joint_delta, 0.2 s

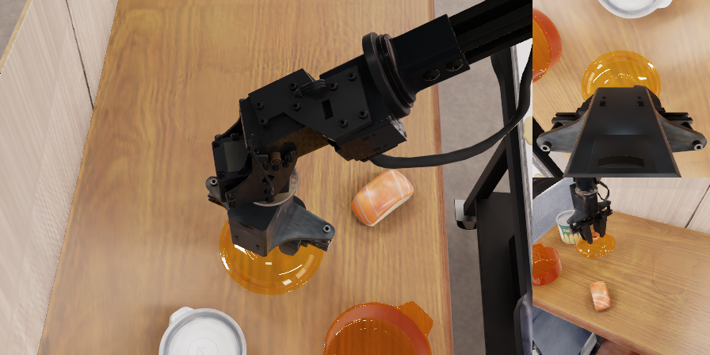R joints 17 15 13 -1 60 -55, 327 98 70, 0 0 -100, 95 -32 0, 22. Camera 299 299 566, 7 -45 -89, -99 -12 -1

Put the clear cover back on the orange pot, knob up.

R501495496499505500493
